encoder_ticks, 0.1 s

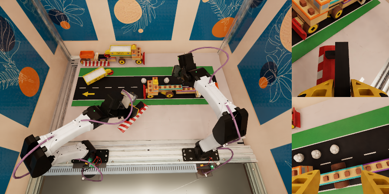R joints 20 87 80 -40 14 30, 407 -204 225, 69 -1 -72, -20 -96 -18, 46. L joints -46 61 44 -22 11 -14, 204 50 176, 39 -68 -63, -67 -67 31, 15. Camera -166 -1 943, 50 -1 -87, -1 -100 0
2270,3041,2958,1590,2204,2386,46,1521,2743,2547,1795,2169,1885,15

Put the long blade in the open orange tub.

2247,2995,2912,1640,2170,2361,47,1478,2751,2629,1777,2130,1750,0
